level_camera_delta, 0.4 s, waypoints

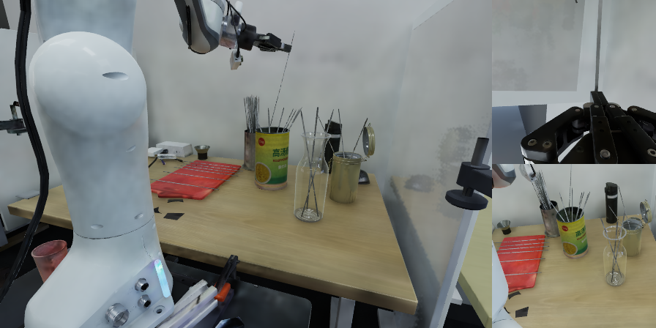R 136 -102 928, 97 24 9, -12 10 99, 3. Camera 386, 0 31 95, 100 0 0

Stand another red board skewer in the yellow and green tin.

R486637508505502500497
